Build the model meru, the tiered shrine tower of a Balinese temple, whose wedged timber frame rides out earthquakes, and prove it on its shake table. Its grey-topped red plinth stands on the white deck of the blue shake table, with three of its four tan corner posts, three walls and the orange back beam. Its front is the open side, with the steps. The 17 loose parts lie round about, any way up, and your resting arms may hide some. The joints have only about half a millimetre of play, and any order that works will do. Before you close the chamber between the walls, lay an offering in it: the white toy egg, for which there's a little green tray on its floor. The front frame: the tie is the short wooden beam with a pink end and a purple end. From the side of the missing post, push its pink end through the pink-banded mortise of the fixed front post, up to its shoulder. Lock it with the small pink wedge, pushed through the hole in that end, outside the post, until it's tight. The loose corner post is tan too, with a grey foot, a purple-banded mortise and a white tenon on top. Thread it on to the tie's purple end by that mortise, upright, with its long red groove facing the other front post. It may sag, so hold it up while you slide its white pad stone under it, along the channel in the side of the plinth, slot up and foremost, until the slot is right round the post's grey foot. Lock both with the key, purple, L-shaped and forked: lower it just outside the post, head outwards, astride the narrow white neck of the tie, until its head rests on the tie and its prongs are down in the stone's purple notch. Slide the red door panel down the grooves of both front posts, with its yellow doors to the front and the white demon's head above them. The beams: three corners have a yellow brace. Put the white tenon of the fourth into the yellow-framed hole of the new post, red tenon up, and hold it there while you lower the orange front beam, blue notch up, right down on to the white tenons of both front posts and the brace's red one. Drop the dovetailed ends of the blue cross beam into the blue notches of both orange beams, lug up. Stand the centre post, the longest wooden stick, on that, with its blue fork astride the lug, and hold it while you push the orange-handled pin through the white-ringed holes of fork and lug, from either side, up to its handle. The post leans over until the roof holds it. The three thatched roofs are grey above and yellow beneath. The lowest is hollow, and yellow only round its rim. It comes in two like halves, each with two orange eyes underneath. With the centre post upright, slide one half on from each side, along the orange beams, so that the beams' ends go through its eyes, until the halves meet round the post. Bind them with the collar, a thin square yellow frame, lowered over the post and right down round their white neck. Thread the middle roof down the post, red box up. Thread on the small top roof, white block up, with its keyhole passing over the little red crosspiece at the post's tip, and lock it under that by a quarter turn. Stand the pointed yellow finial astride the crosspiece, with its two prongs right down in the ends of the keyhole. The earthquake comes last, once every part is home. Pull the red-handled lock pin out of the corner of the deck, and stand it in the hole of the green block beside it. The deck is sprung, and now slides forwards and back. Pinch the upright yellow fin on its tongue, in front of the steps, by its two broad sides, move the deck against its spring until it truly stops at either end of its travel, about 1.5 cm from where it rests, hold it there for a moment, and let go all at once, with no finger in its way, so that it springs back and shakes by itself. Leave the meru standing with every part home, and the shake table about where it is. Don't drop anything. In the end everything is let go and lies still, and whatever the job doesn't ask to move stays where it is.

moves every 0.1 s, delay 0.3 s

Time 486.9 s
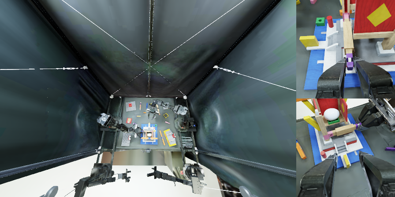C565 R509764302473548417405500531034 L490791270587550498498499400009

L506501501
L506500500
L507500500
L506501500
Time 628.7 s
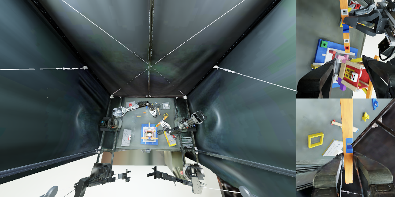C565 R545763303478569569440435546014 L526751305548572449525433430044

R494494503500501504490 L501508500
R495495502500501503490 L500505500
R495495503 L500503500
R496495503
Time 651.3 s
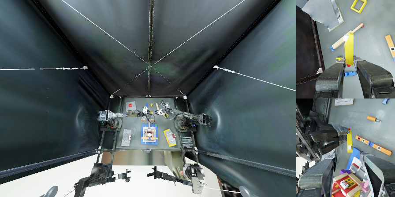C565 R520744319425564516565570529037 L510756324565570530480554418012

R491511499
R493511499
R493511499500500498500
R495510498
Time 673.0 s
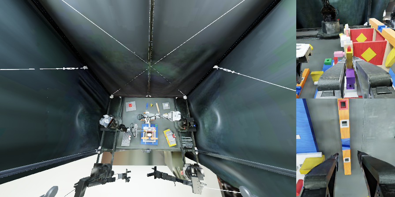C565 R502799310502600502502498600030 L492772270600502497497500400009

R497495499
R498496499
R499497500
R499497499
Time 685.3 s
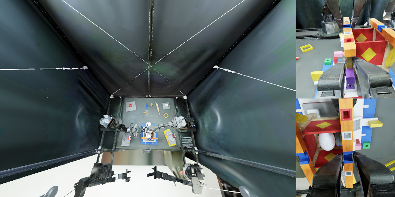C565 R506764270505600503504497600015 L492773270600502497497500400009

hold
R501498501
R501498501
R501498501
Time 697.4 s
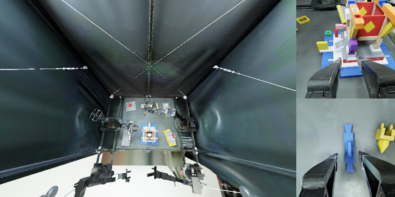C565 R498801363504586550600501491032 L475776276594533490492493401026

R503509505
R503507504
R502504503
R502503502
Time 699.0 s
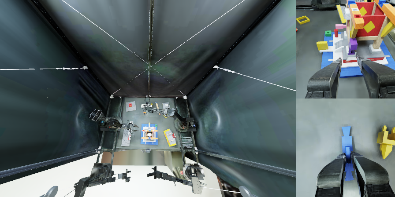C565 R499805365506586550600499491007 L475776276594533490492493401026

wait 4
R502492500500500498493
R505485499499500497493
R503477491497494495493
R498468484495489495493
R493462471492480495493
R490462459489474494493
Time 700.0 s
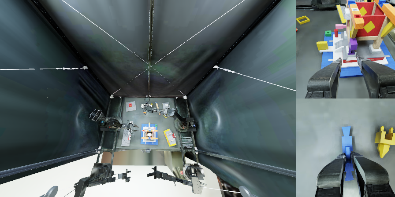C565 R500803364509587548600494493007 L475776276594533490492493401026

R489465449486469494493
R490466446485467495493
R492466447486467497493
R493466447486467498493
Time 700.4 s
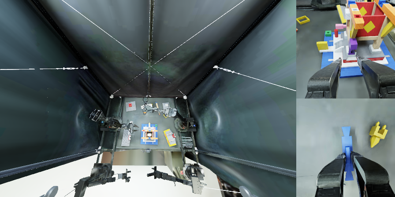C565 R499794353505592538596485524007 L475776276594533490492493401026

R495467447487466499493
R497467447487465500493
R498465448488465501493
R500467446488465502493
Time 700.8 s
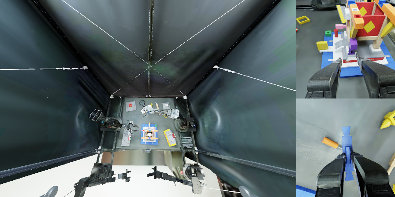C565 R497785336498598521576487564008 L475776276594533490492493401026

R502467447488465503493
R503466447488465504493
R505466448489465506493
R505466448489465507493
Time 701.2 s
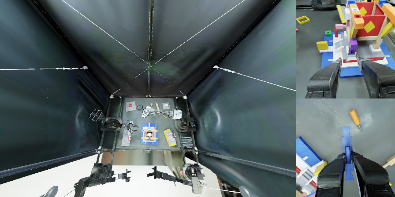C565 R496775320492600505541499591008 L475776276594533490492493401026

R508466448490464508493
R509467448490464508493
R511466450490465509493
R512466451490465510493
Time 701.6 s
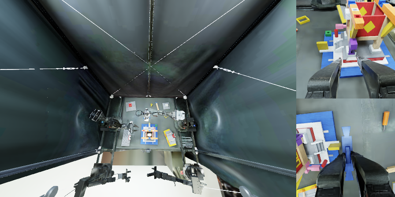C565 R497765304487598487497512599008 L475776276594533490492493401026

R511469452491465512493
R510474452492464512493
R509486453494464511493
R509496455496463510493
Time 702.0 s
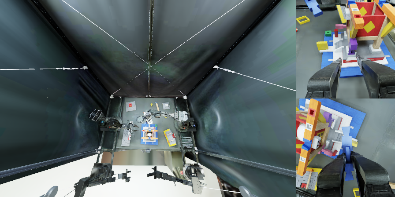C565 R500754290484594471454519587008 L475776276594533490492493401026

R509501456497463510493
R509505457497464509493
R511506458496464509493
R511508459495465509493
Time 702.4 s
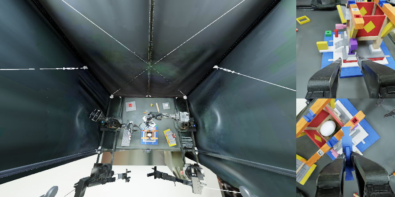C565 R502752276487591461418512556008 L475776276594533490492493401026

R511510464495470507493
R510510469495475505493
R507509478496485502493
R505509487497494498493
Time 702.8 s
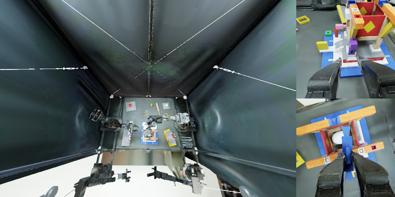C565 R505752265493589454401500517008 L475776276594533490492493401026

R503508491498498497493
R503507492498498497493
R504506492498498497493
R503505492498498498493
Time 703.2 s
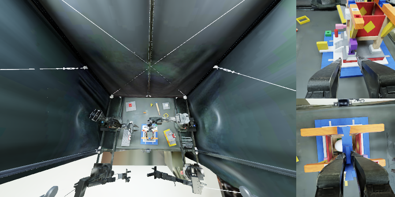C565 R506753261495588452400497505008 L475776276594533490492493401026

R503505494
R502503495
R501503499
hold
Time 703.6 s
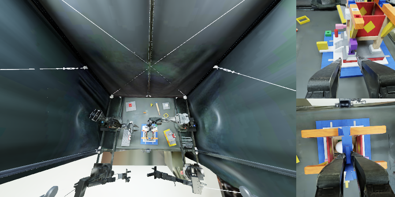C565 R506754260497587451400498504008 L475776276594533490492493401026

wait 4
R498501500
R497504500500501501493
R498506500
R499507500499500501493
R499506501
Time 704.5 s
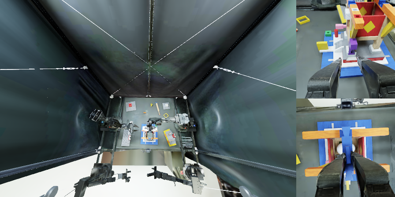C565 R506755259497587450400499504008 L475776276594533490492493401026

R500505501
R501506502
R501505501500500500493
R500501502
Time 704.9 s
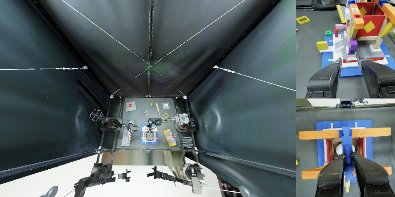C565 R506758259497586450400499503008 L475776276594533490492493401026

hold
hold
R500499502
R500499502
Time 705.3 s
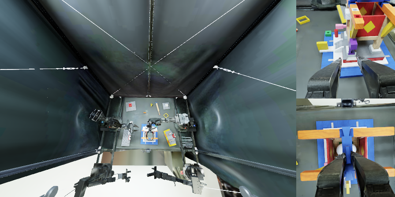C565 R507760259498586450400499503008 L475776276594533490492493401026

hold
R500498500
R500497500
R500498500
R500498500
R500498500
R500498500
R500498500
R500498500
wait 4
R500501501
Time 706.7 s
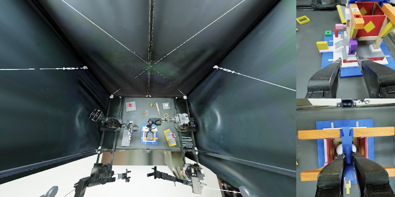C565 R507760259498586450400499503008 L475776276594533490492493401026

hold
R500502501
R499503501500501500493
R500504501
R500504501
R500504501
R501505501
R501504501
R500503501
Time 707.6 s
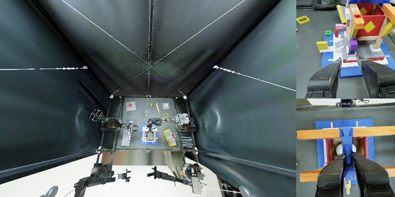C565 R507760259497586450400499504008 L475776276594533490492493401026

R500503501
R500503501
R500503501
R500503501
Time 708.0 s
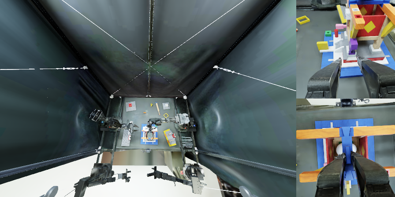C565 R507761259497586450400499504008 L475776276594533490492493401026

R500502501
R500502501
R500502501
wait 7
R500502500
R499503499
R499505500
R500506500
R500504500
hold
hold
hold
hold
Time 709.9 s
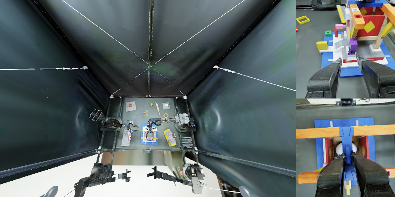C565 R507762259497586450400498503008 L475776276594533490492493401026

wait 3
R500501500500500499519
R500501500500500499519
R500500499500500499514
hold
R499498500
R498498500
R498497500
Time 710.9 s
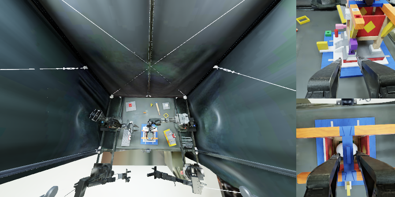C565 R507763259498586450400500503025 L475776276594533490492493401026

R498497500
R499498500
R500498501
R502497501
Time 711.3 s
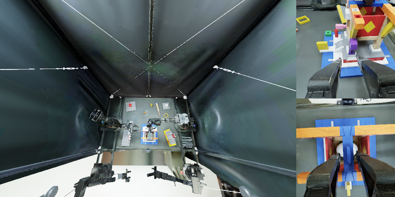C565 R507763259498586450400500503025 L475776276594533490492493401026

R503493505500500499500
R504489508500500498500
R501483513500501500500
R499479517
R496483525501503503525
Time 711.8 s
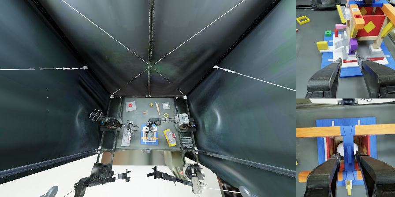C565 R508762260500586450400501503025 L475776276594533490492493401026

R495489533502505505525
R498498543505506505514
R502505551507506505500
R509513557508506504500
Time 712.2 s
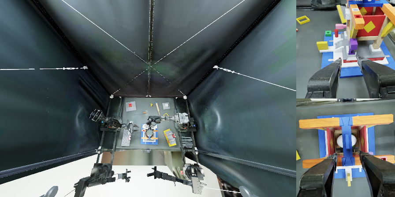C565 R506758267497587450400501506048 L475776276594533490492493401026

R514518561509507503500
R521519564510507502500
R526521564510507501500
R530523562511504501500
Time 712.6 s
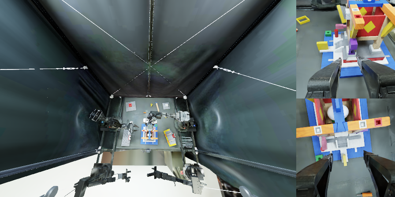C565 R506762287489590459401495514049 L475776276594533490492493401026

R532526560512502500500
R532529557513496500500
R531533556514492499500
R533536554515489498500
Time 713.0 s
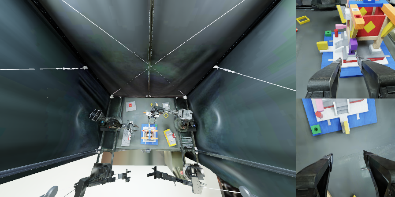C565 R515771309486595471402491519049 L475776276594533490492493401026

R535538553515487497500
R540539550514484494500
R543540548513483492500
R544538537510484490500
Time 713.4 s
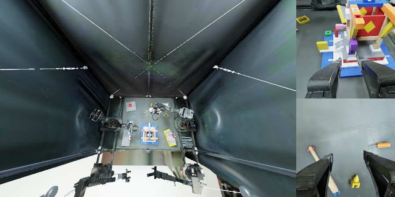C565 R524783329488598486401489505049 L475776276594533490492493401026

R544537528507484489500
R530524514503490492500
R517514505501495495500
R509509498500497497500
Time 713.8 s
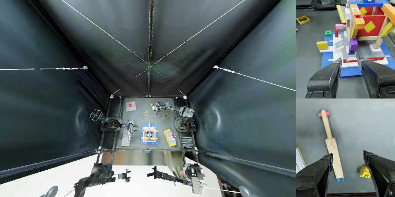C565 R537794344497600499401497484049 L475776276594533490492493401026

R508507497500498497500
R507506498500498497500
R506506497499498497500
R505505497
